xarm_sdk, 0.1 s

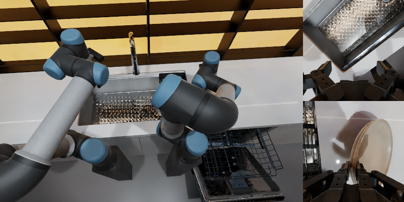R 370 -422 136, 2 -23 -97, -1 -97 23, 12. L 334 256 316, -1 3 -100, -65 -76 -1, 85. Camera -197 -16 1027, 48 -3 -87, -7 -100 0
right.set_servo_cartesian([370.1, -421.5, 135.6, 166.8, -1.1, -0.2])
right.set_gripper_position(120)
left.set_servo_cartesian([333.6, 256.2, 316.2, -179.2, 1.3, -40.3])
left.set_gripper_position(849)

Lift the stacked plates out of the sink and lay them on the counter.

right.set_servo_cartesian([369.3, -423.5, 118.4, 160.8, -0.8, -0.1])
right.set_gripper_position(0)
